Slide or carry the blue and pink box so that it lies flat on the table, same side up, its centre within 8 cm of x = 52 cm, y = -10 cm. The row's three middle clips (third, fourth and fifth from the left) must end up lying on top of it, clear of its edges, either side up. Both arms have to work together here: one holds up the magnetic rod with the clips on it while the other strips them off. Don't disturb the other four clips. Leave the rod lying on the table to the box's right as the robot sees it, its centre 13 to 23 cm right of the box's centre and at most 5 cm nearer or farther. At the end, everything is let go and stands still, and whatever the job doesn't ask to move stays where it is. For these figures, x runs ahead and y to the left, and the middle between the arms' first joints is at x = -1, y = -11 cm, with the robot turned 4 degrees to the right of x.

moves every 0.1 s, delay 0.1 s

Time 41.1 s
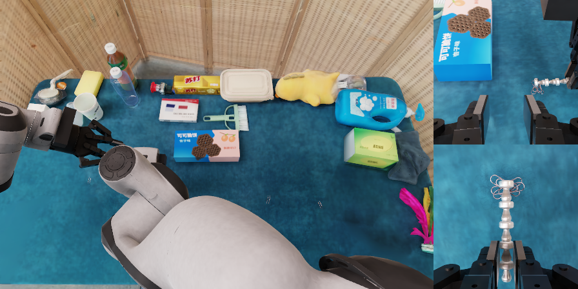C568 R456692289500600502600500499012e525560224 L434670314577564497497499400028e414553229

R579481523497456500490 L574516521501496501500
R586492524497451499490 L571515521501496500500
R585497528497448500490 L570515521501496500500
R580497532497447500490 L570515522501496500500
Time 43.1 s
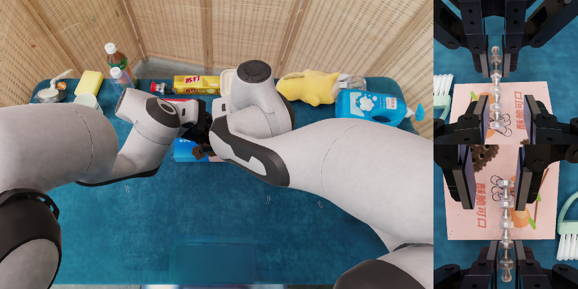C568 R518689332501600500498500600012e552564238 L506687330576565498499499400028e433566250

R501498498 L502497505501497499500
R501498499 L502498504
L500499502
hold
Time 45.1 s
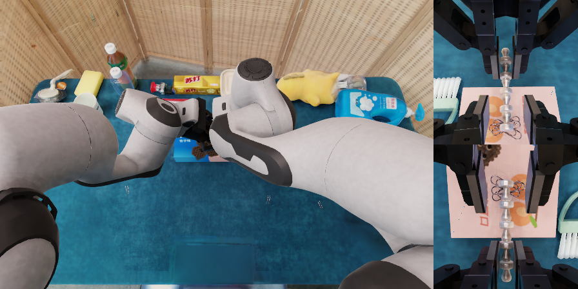C568 R518688332500600499499501600012e553564237 L506687332577564501501500400028e433567250

L500511500500500500493
L500511501500499500490
L500509502
L500508503
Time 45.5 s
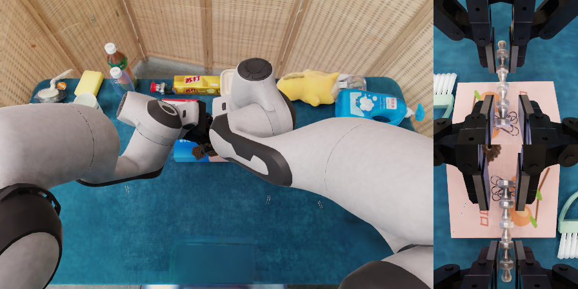C568 R518688332500600499499501600012e553564237 L506690331577564500501500400018e432568251

L500507502
L500506502
L500505502
L500503502
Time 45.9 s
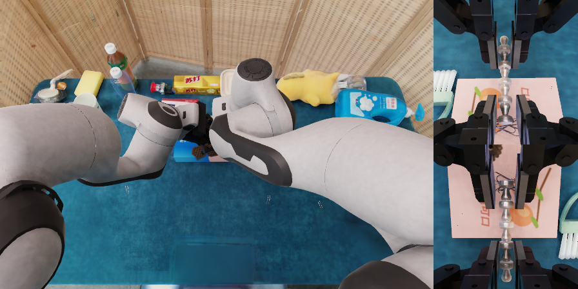C568 R518689332500600499498501600012e552564237 L506691331577564501501500400017e432569252

L500502502
R501490500 L500501502
R501479500 L500501501
R501469500 L501501501
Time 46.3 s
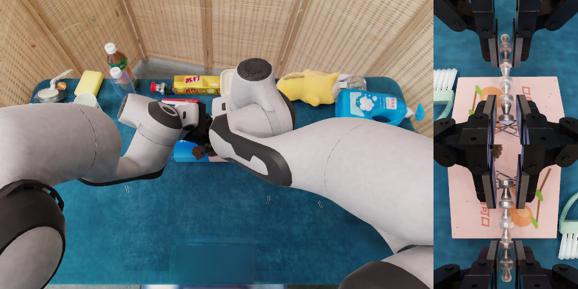C568 R518688332501600499498501600012e552563237 L506691332577564501501500400017e432569253

R500463499
R499470498
R497481498
R496493497499501503490
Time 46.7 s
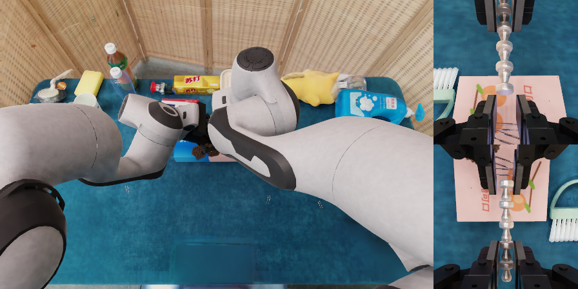C568 R520679333503600501498499600012e552560233 L506692332577564501502500400017e433569253

R495501497498501504490
R495504497498501504490
R496503497498501504490
R497502499499501503490
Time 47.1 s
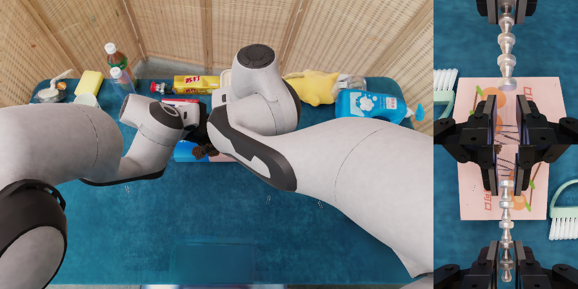C568 R519678332502600501498499600012e552559232 L507692332577564501502500400017e433569253

R498502501
R498501501
R498502502
R498502502
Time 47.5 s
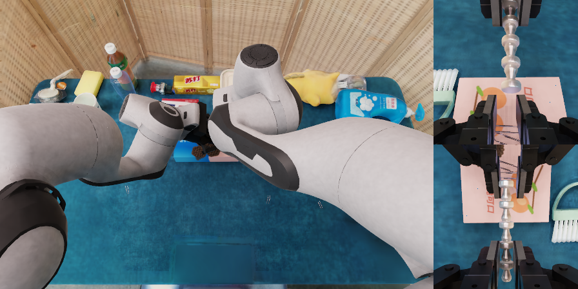C568 R519678331500600500499500600012e552559232 L507692332577564501502500400017e433569253

R498502502
R499502502
R499501502
R500501502
R500500503
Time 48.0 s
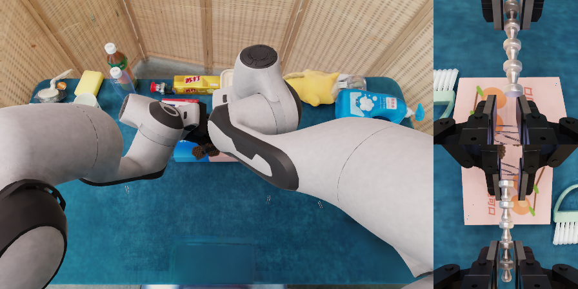C568 R519678331500600499499501600012e552559232 L507692332577564501502500400017e433569253

R500500503
R500499503
R500499503
R500500503
R500500502
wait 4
R519506499500500501490 L492492499
R538512498500500502490 L485485499
R555518496500500504490 L474474499500501500523
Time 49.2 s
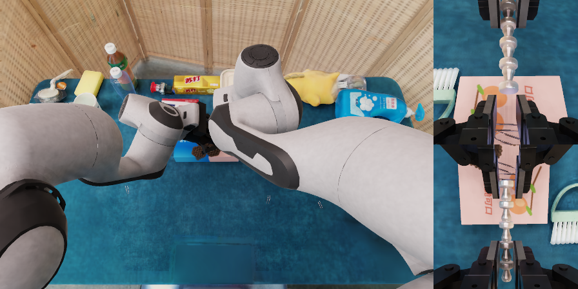C568 R520678332500600500499500600012e553560232 L506692332577564501502500400017e432569252

R563523492500500504490 L466463497500501500523
R554530490500500504490 L459456495499501501540
R539535489500500503490 L454454490499501502531
R518543489499499503490 L457458487498501502540
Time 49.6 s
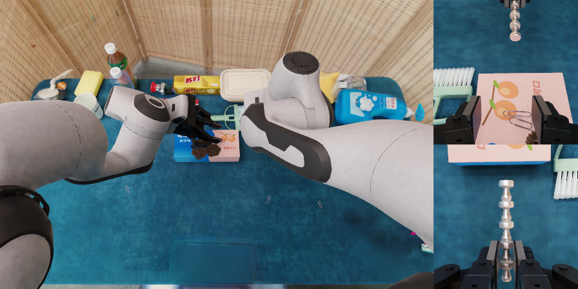C568 R538685333496600500499500600012e560561234 L499684335578563503502502400045e431565249

R504549491499499503490 L462464485498501502529
R497543492 L472475484497502503521
R497534494 L480484484497502503508
R499523495 L487493485497502503505
